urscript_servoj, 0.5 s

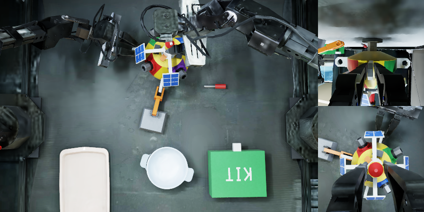R joints -34 8 1 26 54 -48, 204 -12 201, -4 57 -82, 100 9 1, 24. L joints 54 25 33 -98 62 144, 224 71 64, -24 -92 -31, 97 -25 -1, 8. Camera -2 2 907, 8 1 -100, 0 -100 -1
servoj([-0.5904, 0.1415, 0.0104, 0.4520, 0.9444, -0.8373]) # right
rq_move(153) # right
servoj([0.9451, 0.4310, 0.5696, -1.7065, 1.0737, 2.5140]) # left
rq_move(220) # left

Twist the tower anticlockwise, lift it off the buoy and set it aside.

servoj([-0.6001, 0.1304, -0.1514, 0.4212, 1.0965, -0.7604]) # right
rq_move(255) # right
servoj([0.9470, 0.4341, 0.5699, -1.7046, 1.0715, 2.5204]) # left
rq_move(255) # left
